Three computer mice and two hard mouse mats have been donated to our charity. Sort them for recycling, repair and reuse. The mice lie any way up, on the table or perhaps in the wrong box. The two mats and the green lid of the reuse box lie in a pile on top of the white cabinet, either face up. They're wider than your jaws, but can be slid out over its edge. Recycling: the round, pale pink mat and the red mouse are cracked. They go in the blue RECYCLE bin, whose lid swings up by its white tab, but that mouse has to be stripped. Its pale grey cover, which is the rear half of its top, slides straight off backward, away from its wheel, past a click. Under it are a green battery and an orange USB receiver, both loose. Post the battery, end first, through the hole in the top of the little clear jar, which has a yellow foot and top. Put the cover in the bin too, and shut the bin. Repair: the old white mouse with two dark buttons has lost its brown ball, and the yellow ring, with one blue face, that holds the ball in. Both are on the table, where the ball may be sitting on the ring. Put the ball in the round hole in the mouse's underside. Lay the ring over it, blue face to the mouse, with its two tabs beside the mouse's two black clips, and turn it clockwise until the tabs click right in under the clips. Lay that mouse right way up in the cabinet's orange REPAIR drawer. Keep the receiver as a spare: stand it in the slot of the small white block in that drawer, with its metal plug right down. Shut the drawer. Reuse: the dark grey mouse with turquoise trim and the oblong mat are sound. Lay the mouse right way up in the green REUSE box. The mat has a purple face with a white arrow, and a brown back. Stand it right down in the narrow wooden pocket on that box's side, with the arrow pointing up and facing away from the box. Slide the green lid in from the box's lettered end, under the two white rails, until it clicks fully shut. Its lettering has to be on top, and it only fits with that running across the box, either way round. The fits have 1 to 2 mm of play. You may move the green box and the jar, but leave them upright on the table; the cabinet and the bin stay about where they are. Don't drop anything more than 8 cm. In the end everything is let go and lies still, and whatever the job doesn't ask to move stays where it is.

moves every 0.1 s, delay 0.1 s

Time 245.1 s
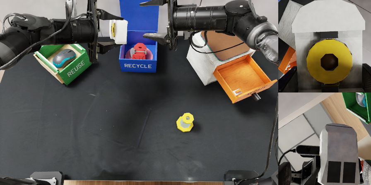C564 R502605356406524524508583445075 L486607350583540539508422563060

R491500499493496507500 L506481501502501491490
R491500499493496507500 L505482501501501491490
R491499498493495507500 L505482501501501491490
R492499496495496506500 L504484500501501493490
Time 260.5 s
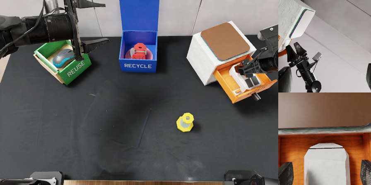C564 R586641344480587546592501539071 L477597346587529540498421561078

R500494498
R500496498
R500496499
R500497499
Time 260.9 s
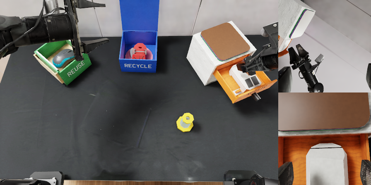C564 R586639344480587546592500539071 L477597346587529540498421561078

hold
hold
hold
hold
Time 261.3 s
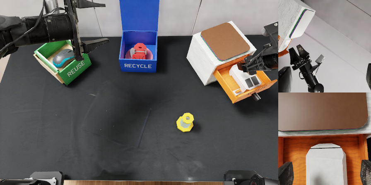C564 R586638343481587546592500539071 L477597346587529540498421561078

hold
R508503487500500500492
R516505474499499500492
R518505470499498501485
R518506468499498501485
R518507467500498501485
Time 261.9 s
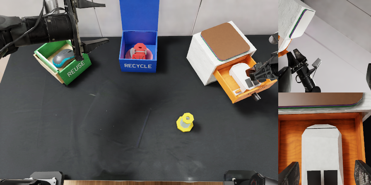C564 R592639335481587545592500540051 L477597346587529540498421561078

R518507466500499501485
R514506473500499501485
R511508479500499501485
R509510483501500501485
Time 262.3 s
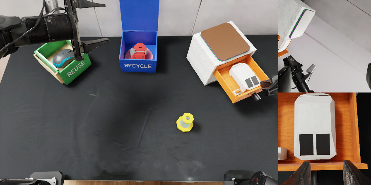C564 R598641326481587545592499540031 L477597346587529540498421561078

R507511485501500501485
R506510488501500500486
R506508492501500500490
R505506494
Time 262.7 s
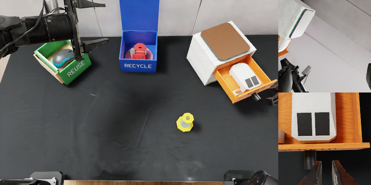C564 R600645320480587545592500540006 L477597346587529540498421561078

R505505495
R505505495
R505505495
R504505495501501500500
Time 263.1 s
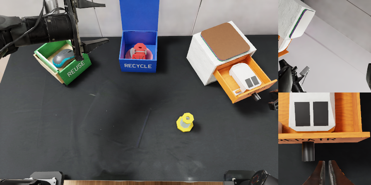C564 R602646318480587545592500540004 L477597346587529540498421561078

R502504497
R501502500
R502501502
R502500502
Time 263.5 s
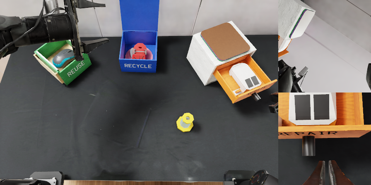C564 R602647317480587545592500540004 L477597346587529540498421561078

R502500502
R502500502
R502500501
hold
hold
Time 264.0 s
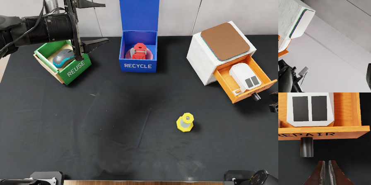C564 R602647317481587546592500540004 L477597346587529540498421561078

hold
hold
R497509509
R494518517
R492518522
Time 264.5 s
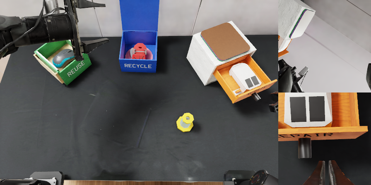C564 R602649319481586547592499539004 L477597346587529540498421561078

R491514521
R490507522
R490502525
R489499532
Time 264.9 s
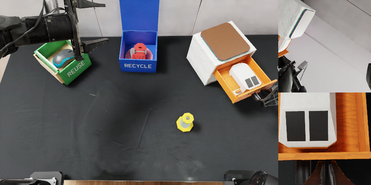C564 R599653325481587546592499540004 L477597346587529540498421561078

R488499536
R487499539
R487498539
R487498538
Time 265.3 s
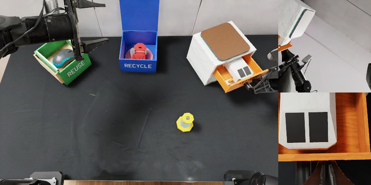C564 R595653335480587546592500540004 L477597346587529540498421561078

R489498535
R491498528
R493499524
R495499521
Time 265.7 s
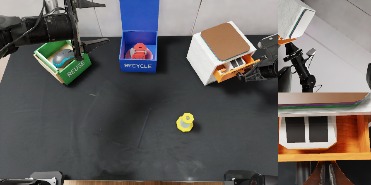C564 R591653344480587545592500540004 L477597346587529540498421561078

R495499519
R496498517
R497498515
R497498513
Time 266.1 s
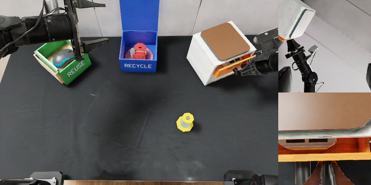C564 R589653349480587545592501540004 L477597346587529540498421561078

R498498513
R497498514
R497498514
R498498511
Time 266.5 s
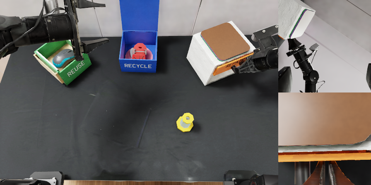C564 R588653351480587544592500539004 L477597346587529540498421561078

R499498508
R500499506
R500499506
R501498505
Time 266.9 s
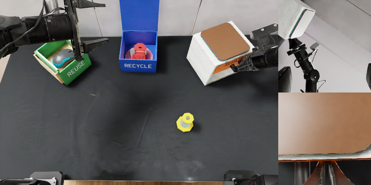C564 R587653352481587544592500539004 L477597346587529540498421561078

R501499504
R501499503
R500499502
R500498502
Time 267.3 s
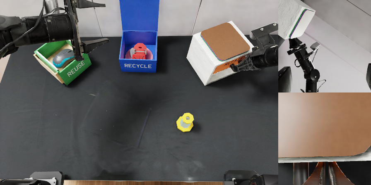C564 R588653353481588544592500540004 L477597346587529540498421561078

R500498502
R500499502
R500499502
R500499502
R500499502
R500499502
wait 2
R503496494
R505494488
R507493484
R506494481
R505498478
R503502477496499502500
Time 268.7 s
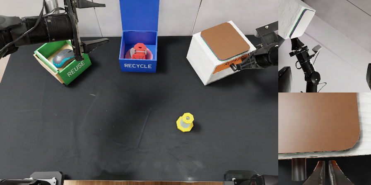C564 R590649352483586549592497538004 L477597346587529540498421561078

R502503477496498502500
R501503477496498502500
R500504476495498502500
R499504477495497502500
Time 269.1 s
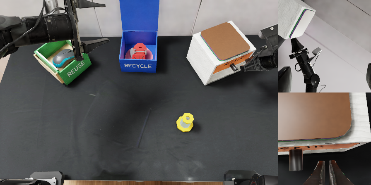C564 R592648350484585550593496537004 L477597346587529540498421561078

R497505480494497502500
R496506481494497502500
R495507482494498503500
R496507483495498502500
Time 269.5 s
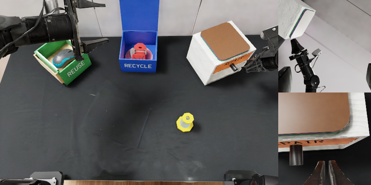C564 R592647349483585550593496537004 L477597346587529540498421561078

R496507483495498502500
R496507483495498502500
R497506487495498502500
R498504491497498501500
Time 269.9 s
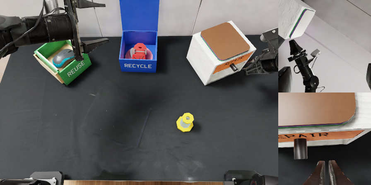C564 R591648347482586547593499538004 L477597346587529540498421561078

R499502495
R500501498
hold
hold
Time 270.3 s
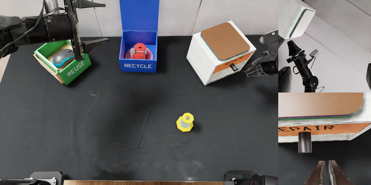C564 R591649345481587546592500539004 L477597346587529540498421561078

hold
R490489504505500500528 L496503493502500505500
R480479508509500501528 L492506487504501510500
R477476510511501501515 L490507486505501511500
R473474515513502502500 L487508487506501512500
